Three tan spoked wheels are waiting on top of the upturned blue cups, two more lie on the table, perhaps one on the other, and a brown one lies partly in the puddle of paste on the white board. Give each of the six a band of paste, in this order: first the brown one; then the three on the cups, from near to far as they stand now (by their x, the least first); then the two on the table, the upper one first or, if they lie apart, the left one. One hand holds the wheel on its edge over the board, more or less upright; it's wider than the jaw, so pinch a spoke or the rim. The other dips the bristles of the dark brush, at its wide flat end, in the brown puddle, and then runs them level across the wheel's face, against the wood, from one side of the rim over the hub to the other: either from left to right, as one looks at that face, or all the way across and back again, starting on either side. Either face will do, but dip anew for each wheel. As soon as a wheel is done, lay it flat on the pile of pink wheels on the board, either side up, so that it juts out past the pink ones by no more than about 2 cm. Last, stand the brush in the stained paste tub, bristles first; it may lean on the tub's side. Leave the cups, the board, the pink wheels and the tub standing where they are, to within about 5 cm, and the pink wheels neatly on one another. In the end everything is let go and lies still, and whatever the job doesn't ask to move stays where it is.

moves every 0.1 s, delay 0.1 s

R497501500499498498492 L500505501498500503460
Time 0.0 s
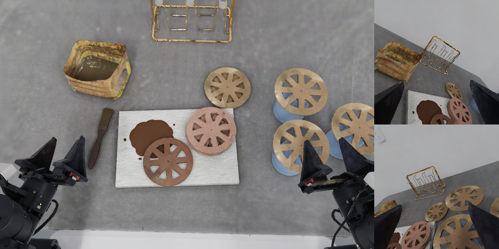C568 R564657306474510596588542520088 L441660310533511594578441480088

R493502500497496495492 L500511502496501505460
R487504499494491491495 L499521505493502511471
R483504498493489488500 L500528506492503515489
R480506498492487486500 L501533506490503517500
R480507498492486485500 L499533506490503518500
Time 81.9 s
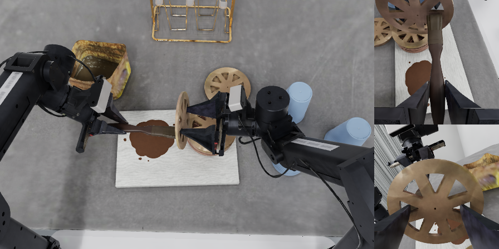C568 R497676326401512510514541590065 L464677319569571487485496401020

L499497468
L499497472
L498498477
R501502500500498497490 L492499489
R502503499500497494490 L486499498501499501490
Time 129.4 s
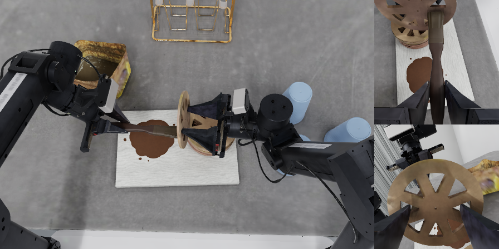C568 R498676326401505514514540590065 L465677320563577489487496401020

L502497486
L503497490
L503496492
L503496492
L503497490
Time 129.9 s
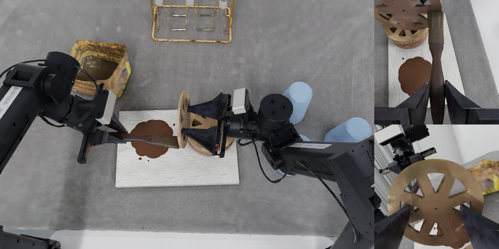C568 R498676326401505514515540590065 L465677316563577489487496401020

L503497490
L503496491
L503496494
L503496497
L504496498
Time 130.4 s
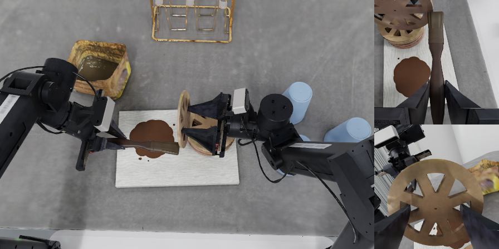C568 R498676326401505514515540590065 L464677313563577489487496401020

L504496498
L503496498
L503496498
L503497498
L503497499
L503497499
L503498499
L503498499
L503498499
L503498500
L503498500
L503498500
L503498500
L503498500
R501502501500500497490 L495498501501501499490
R502503501500500493490 L488498503
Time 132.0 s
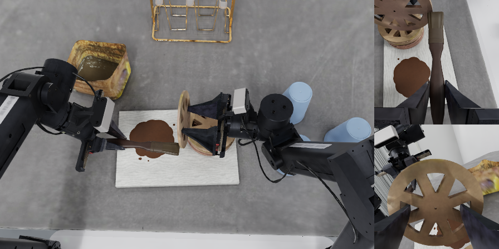C568 R498676326401506514515541590065 L464677313564576489486497401020

R504506502501498487490 L482497509504502506490
R506510501501496483490 L477499514507504514490
R508513499500495480490 L476501519510505522490
R509513497500494480490 L475506521511505529490
R509512496500493480490 L475506522511504531490
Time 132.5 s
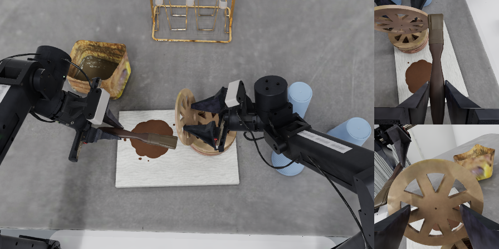C568 R500679329406532512524535591065 L464670318559581492477507403020

R509511496500493480490 L473505524512503531490
R509510496500493480490 L471504525512503531490
R508510497500494480490 L471503526513503531490
R508511496499494481490 L471502526513503531490
R508511496499494481490 L471500527514503531490
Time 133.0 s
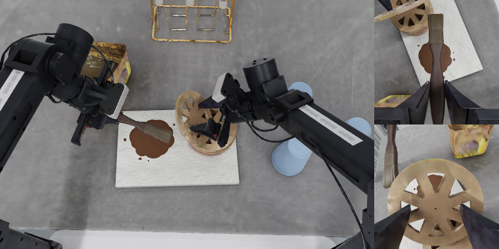C568 R505683330422563507528525593065 L462668327533594503463516409020

R508510497499494481490 L470498528514503531490
R507509497499494481490 L469496529515502530490
R507509498498494482490 L469495530515502530490
R507509498498494482490 L470493531516502530490
R508509497498495482490 L471491531517502530490
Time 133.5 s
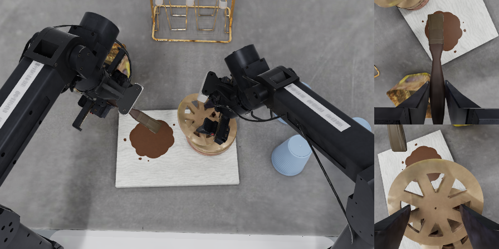C568 R509687332447585502528515595065 L460666335507598518447519417020

R507508497498495481490 L470489532517502530490
R507508498498495481490 L471488533517502530490
R507509498498496482490 L471487533518502530490
R508509498498496482490 L471485532518502530490
R507509498498496482490 L471483532519501529490
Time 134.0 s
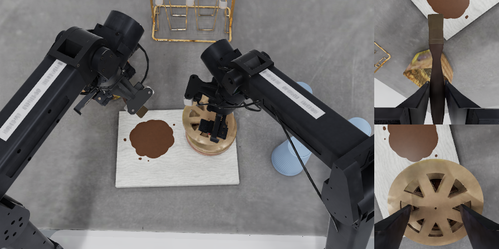C568 R513690333478598500525505597065 L458662345483591538432517429020

R505507497498497487490 L472483532518501529490
R504505496497498491490 L473481532518501529490
R500507496497499496490 L473480531519501530490
R497509495497500500490 L473479528518500528490
R495508494497500502490 L475480521515498522490
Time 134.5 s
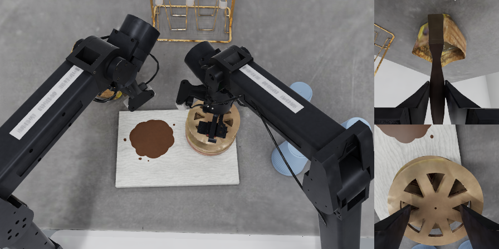C568 R515693334495600500522501598065 L456660355467575558420509441020

R496507495497500502490 L475479518514496520490
R496507495497500502490 L476479516514496520490
R496507496497501502490 L476479515514495519490
R496507496497501502490 L476479514513494517490
R496506495497501502490 L476481510511493515490
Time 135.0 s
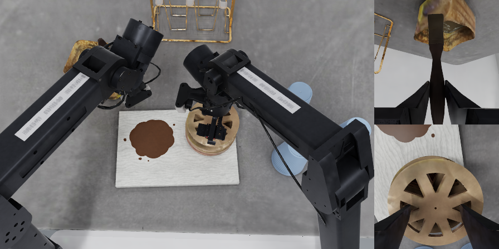C568 R515695334495600500522501598065 L455658361463563568414505449020

R497506495497500502490 L476481509511493515490
R497507495497500503490 L475481509511492515490
R496507496497500503490 L475481508511491514490
R496505496497500503490 L475482505509490512490
R496505496497500503490 L476483502508490510490
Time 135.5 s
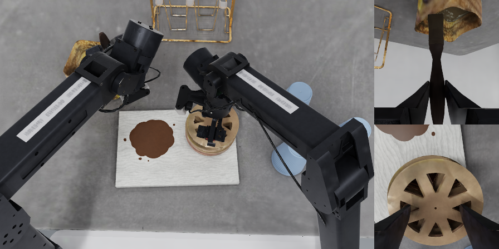C568 R515697333495600501522501598065 L455657363462557572412501452020

R496505495497500502490 L476484502508489510490
R496503495497500502490 L476485502507489509490
R497503495497500502490 L476485501507489509490
R497503495496500502490 L479487501506491509490
R496503495496500503490 L483489500505492507490
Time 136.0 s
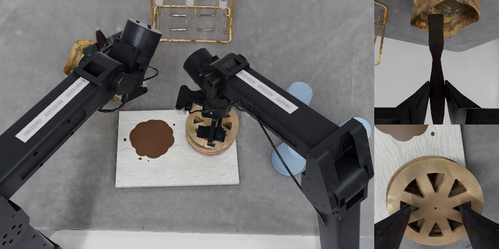C568 R515697333495600500522501598065 L453655364457554573414500449020

R497501496497500502490 L488492499504494506490
R498500498 L491494499503495505490
L494497499502497503490
L497498500
hold
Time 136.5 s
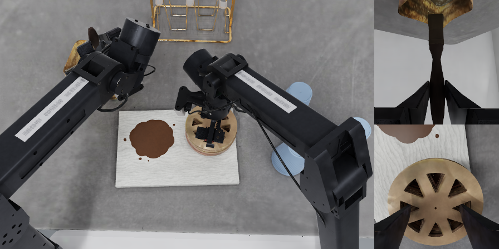C568 R514698332493600498521504598065 L450653364451549572416498445020

hold
hold
hold
hold
R500500500500501500518 L499508501499500499490
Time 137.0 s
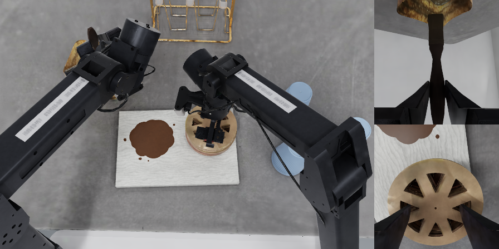C568 R514698332493600498521504598065 L450653364451549572417498445020

R500500500500500500518 L498516502498500499490
R500500500500500500513 L499529502497500498490
L501537502498501498490
L502534502
L502533502
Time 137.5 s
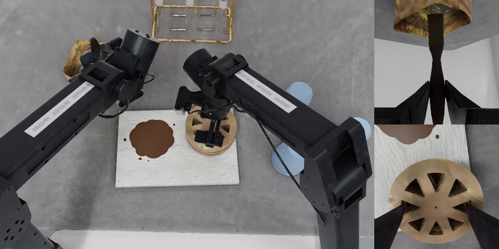C568 R514698332493600498522504598082 L448665364451551570417497444020

L502535501
L502534501
R500490500 L502528501
R500479500 L502523502
R502474498 L502514501
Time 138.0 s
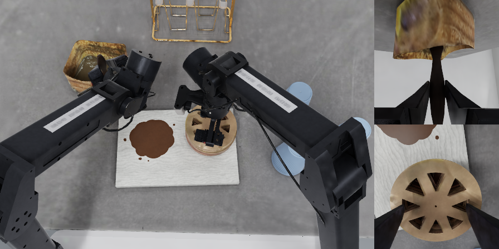C568 R513694333493600498522504598082 L449679364451551571417498444020

R505475496 L502506501
R507472495 L502502500
R507472495 L501502500
R506475495 L501502500
R505480496 L501502500
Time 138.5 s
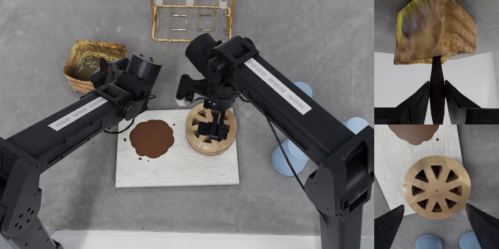C568 R515683331493600498522504597082 L449680364451551571417499444020

R504484497 L501502500
R503490498
R503491498
R502490499
R502489499
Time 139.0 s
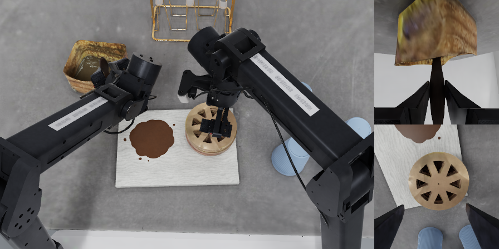C568 R516678331493600497522504597082 L449681364452551571417498445020

R502489498
R503490498
R503490498
R502493499
R501495500
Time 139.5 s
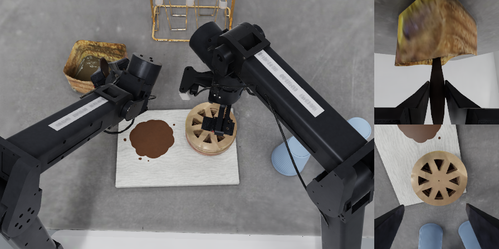C568 R517675330493600497522504597082 L449681364452551571416498445020

R500497500
R500498500
R500498500
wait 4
L500502500
L500505500
L500507500
L500507500
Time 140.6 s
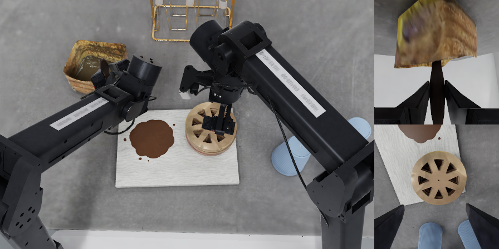C568 R517674330493600497522504597082 L449683364452551571416498445020

L500504500
L501504501
L501507500
L500506500
L500500500500500500490
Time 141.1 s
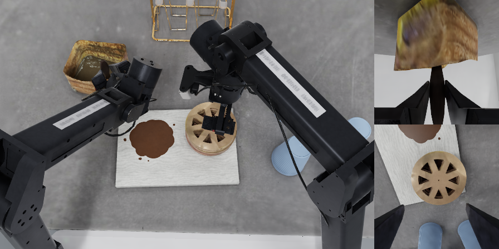C568 R517674330493600497522504598082 L449683364451550572417499444020

L500500500
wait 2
L500501500500500500525
L500501500500500500525
L500501500500500500520
hold
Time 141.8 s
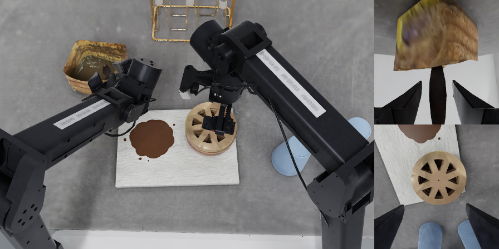C568 R517674330493600497522504598082 L449684364451550572417499444043

hold
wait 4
L503496496
L506492492
L510482483
L514474478
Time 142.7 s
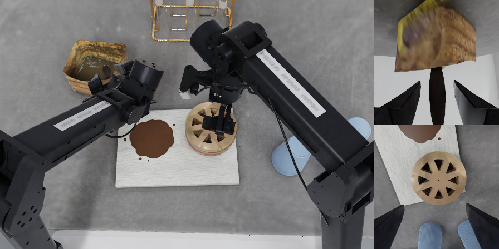C568 R517674330493600497522504598082 L451682362452550571417498445043

L515467472
L513465468
L506477478
L499490490
L499497498
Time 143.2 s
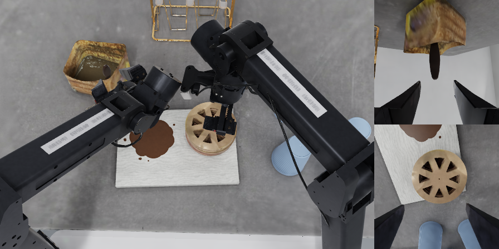C568 R518674330493600497522504598082 L456671352451550572417499444043

L500497499
L500497499
L501497499
L501497499
L501498499
L502499500
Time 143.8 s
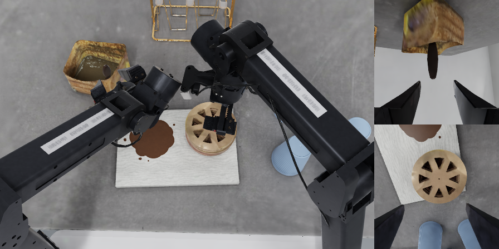C568 R518674330493600497522504598082 L455670352450550571417498444043

L502499500
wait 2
R503500498
R507499497
R515497493
R519497491
R518497492 L496500501
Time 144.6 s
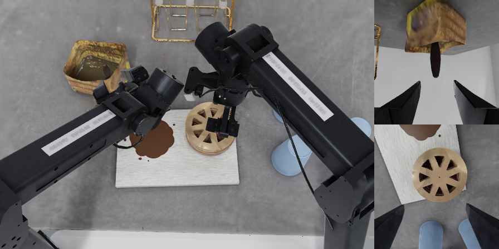C568 R521673328492600499523503597082 L457670351452549572417499445043

R516498493 L496500501
R516498493 L497500500
R516498493 L498501500
R514498493
R512498493
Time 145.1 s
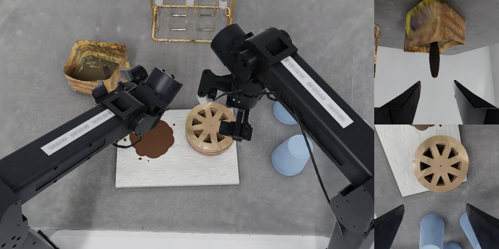C568 R526672327492600499523503597082 L456670352451549572417499444043

R512498494
R512499493
R512499493
R509499495
R507499496
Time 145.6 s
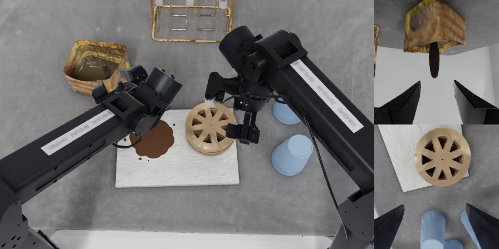C568 R528671325492600499523503597082 L456670351451549572417499444043

R506500496
R505500496
R505499496
R505499496
R505499496
R503500497
R502500499
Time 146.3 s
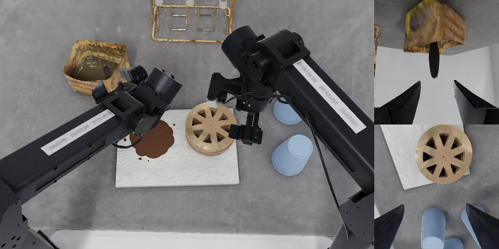C568 R529671325492600498522504597082 L456670351451549572417499444043

hold
hold
hold
hold
hold
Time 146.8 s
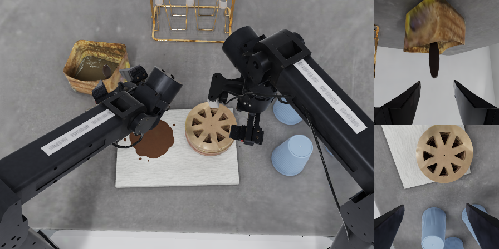C568 R530671324493600497522504598082 L456670351451549572417499444043

hold
hold
hold
hold
hold
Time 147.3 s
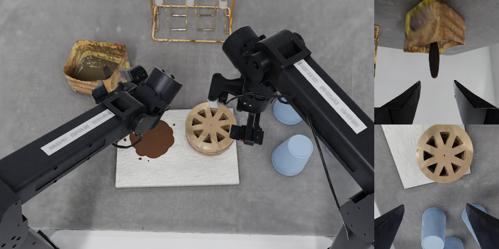C568 R530671324493600497522504598082 L456670351451549572417499444043

hold
hold
hold
hold
hold
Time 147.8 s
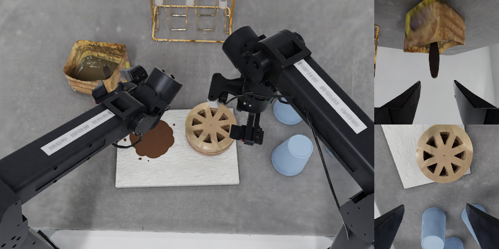C568 R530671324493600498522504598082 L456670351451549572417499444043

done
